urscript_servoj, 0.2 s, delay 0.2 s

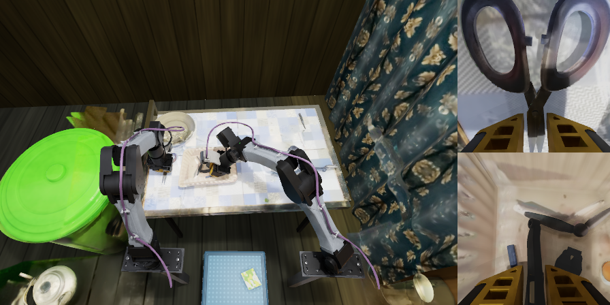R joints 43 138 106 -31 -30 -46, 352 125 22, -6 64 -77, 100 9 1, 15. L joints 3 114 75 -51 0 3, 355 328 15, 0 0 -100, 0 -100 0, 16. Camera -141 28 926, 54 3 -84, 3 -100 -1
servoj([0.7449, 2.4084, 1.8494, -0.5428, -0.5295, -0.7960]) # right
rq_move(214) # right
servoj([0.0521, 1.9882, 1.3124, -0.8924, 0.0062, 0.0505]) # left
rq_move(212) # left

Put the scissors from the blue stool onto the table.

rq_move(255) # right
servoj([0.0521, 1.9880, 1.3128, -0.8929, 0.0048, 0.0573]) # left
rq_move(155) # left
